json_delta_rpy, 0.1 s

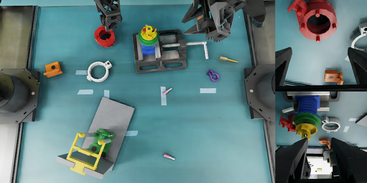R 147 -128 216, -1 53 -85, -100 -5 -2, 31. L 234 119 131, -11 19 -98, -93 -37 3, 77. Camera -142 2 673, 23 2 -97, -1 -100 -2

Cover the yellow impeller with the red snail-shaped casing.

{"right": {"grip": 0.41}, "left": {"position": {"x": -0.1, "y": 0.8, "z": -2.6}, "rotation": {"roll": 0.2, "pitch": 0.0, "yaw": 0.0}, "grip": 1.00}}
